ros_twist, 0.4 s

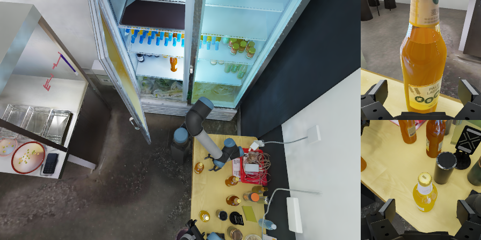R -99 -230 295, 55 15 -82, 26 -97 0, 75. L 128 141 92, -90 0 -43, 0 100 -1, 85. Camera -157 -30 1695, 12 35 -93, 95 -32 0

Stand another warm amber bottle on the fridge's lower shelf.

right_twist: {linear: {x: 0.000, y: 0.000, z: 0.000}, angular: {x: 0.00, y: 0.00, z: 0.00}}
right_gripper: {position: 0.075}
left_twist: {linear: {x: -0.112, y: -0.001, z: -0.052}, angular: {x: -0.02, y: 0.02, z: 0.00}}
left_gripper: {position: 0.085}
